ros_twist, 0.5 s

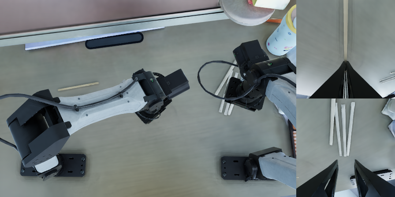R 197 -248 75, -1 2 -100, -33 -95 -2, 40. L 174 2 47, 3 -4 -100, 67 -74 6, 5. Camera 1 -1 856, 25 2 -97, 2 -100 -2

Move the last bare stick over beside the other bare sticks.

right_twist: {linear: {x: 0.000, y: 0.000, z: 0.000}, angular: {x: 0.00, y: 0.00, z: 0.00}}
right_gripper: {position: 0.040}
left_twist: {linear: {x: 0.003, y: 0.145, z: 0.002}, angular: {x: 0.02, y: 0.02, z: 0.27}}
left_gripper: {position: 0.000}
